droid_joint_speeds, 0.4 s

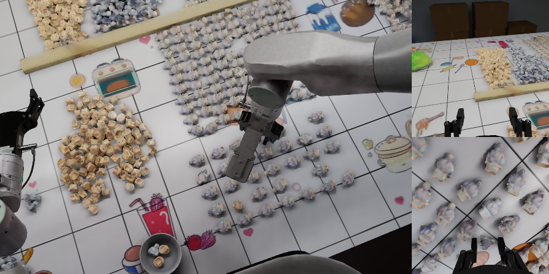R joints 86 40 -123 -91 1 7 53, 384 -216 17, 0 0 -100, 71 70 0, 33. L joints 0 12 2 -102 -11 28 -5, 563 210 155, 95 -18 -27, -18 -98 1, 70. Camera 110 7 877, 34 -13 -93, -36 -93 0

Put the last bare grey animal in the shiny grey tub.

[0.00, 0.00, 0.00, 0.00, -0.01, -0.01, 0.00, 1.00, 0.00, 0.00, 0.00, 0.00, 0.00, 0.00, 0.00, 0.00]
